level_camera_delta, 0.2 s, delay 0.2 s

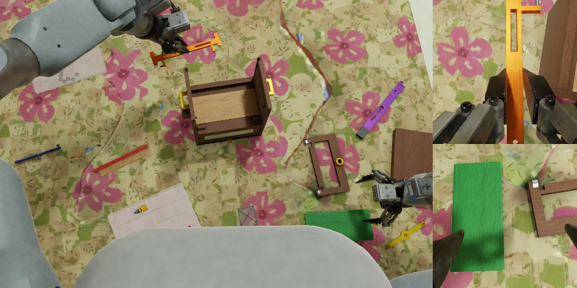R 387 1105 130, -51 86 -4, -8 0 100, 100. L -80 978 520, 44 89 14, 34 -2 -94, 16. Camera 1200, 0 97 26, 100 0 0

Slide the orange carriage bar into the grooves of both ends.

R518542453500501499501 L547471498503517497484
